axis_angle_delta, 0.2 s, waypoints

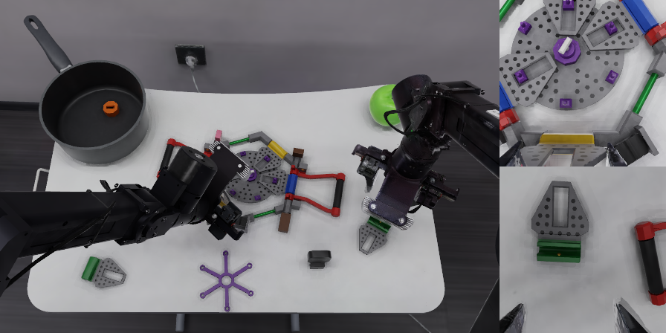R 323 -263 74, -14 8 -99, 49 87 0, 59. L 324 27 51, 41 -38 -83, -69 -73 0, 51. Camera 19 -13 841, 42 -2 -91, 0 -100 2

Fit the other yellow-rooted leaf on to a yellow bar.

right position: -1.5 -0.5 -0.9; rotation: 0.53 0.76 -0.38 5.6; gripper: 5.9
left position: 0.0 0.0 0.0; rotation: -1.00 0.04 -0.09 0.2; gripper: 1.1
